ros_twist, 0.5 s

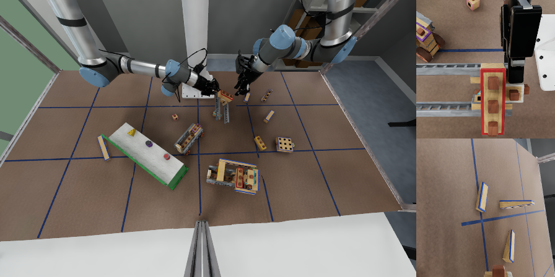R 269 126 213, -3 83 -56, 11 56 82, 32. L 314 223 271, -11 -31 -95, -99 7 10, 46. Camera 857 1 809, -41 7 -91, 6 100 5

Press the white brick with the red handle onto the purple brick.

right_twist: {linear: {x: 0.000, y: 0.000, z: -0.001}, angular: {x: 0.00, y: 0.00, z: 0.00}}
right_gripper: {position: 0.000}
left_twist: {linear: {x: -0.006, y: -0.044, z: -0.015}, angular: {x: 0.00, y: 0.00, z: 0.00}}
left_gripper: {position: 0.046}
